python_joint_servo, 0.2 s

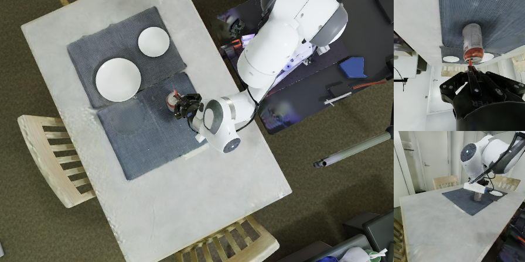R joints 32 15 -7 -135 -62 117 144, 482 21 156, 22 -78 -58, 96 27 0, 7. Camera 558 320 1410, -7 -12 -99, -90 44 1
arm.servo_j([0.551, 0.254, -0.123, -2.356, -1.089, 2.039, 2.518])
arm.gripper.move(0.007)

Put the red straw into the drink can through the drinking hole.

arm.servo_j([0.554, 0.258, -0.124, -2.353, -1.089, 2.033, 2.520])
arm.gripper.move(0.000)
